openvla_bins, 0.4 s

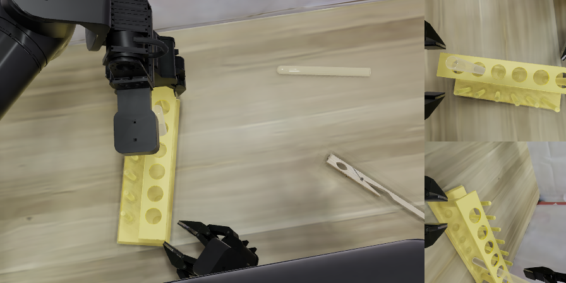R -45 141 871, -68 -34 65, 57 -81 17, 29. L -83 -76 858, 5 23 97, -100 6 4, 57. Camera 941, 0 -21 -98

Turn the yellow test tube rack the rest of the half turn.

121 134 127 128 129 136 71 135 126 129 131 124 148 138
